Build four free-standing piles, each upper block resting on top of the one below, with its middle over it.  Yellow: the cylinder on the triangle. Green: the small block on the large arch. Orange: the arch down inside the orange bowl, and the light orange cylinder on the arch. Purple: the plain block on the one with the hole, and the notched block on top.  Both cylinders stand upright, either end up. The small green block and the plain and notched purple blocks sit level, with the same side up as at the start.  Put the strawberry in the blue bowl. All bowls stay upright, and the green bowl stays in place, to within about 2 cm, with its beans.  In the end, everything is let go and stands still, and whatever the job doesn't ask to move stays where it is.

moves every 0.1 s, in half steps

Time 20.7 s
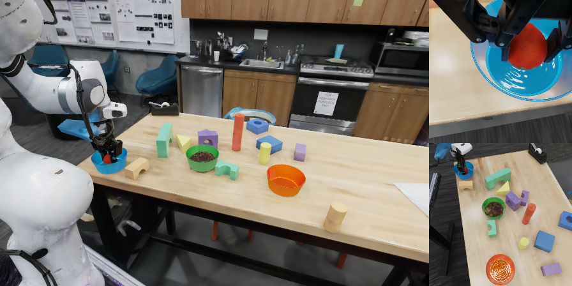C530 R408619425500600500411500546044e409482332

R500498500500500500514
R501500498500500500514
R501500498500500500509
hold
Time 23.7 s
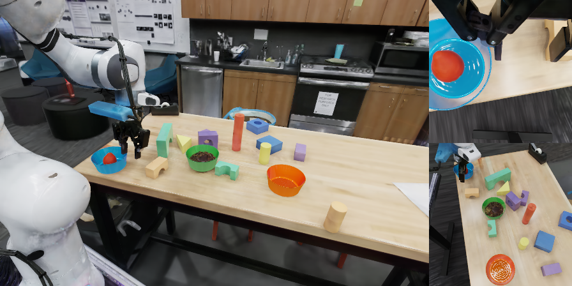C530 R432607415490598481412500548058e412482327

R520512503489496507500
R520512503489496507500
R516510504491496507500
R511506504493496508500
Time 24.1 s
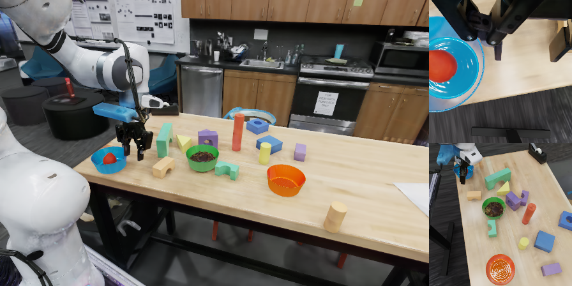C530 R433608414489597479412501548058e413482329

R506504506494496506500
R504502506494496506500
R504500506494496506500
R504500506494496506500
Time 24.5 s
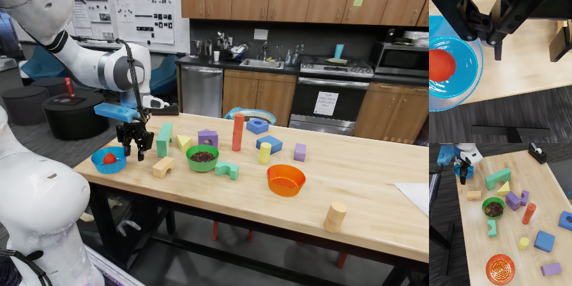C530 R434608414488597478412500548058e413482330

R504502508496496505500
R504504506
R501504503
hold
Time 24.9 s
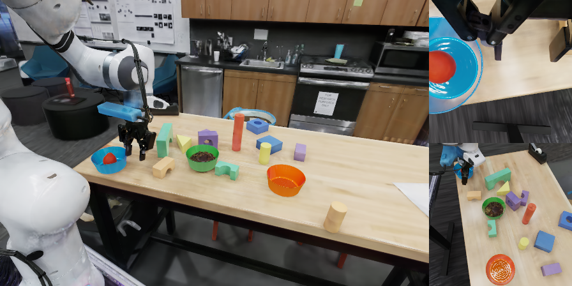C530 R434609415486596476412499547058e415482333

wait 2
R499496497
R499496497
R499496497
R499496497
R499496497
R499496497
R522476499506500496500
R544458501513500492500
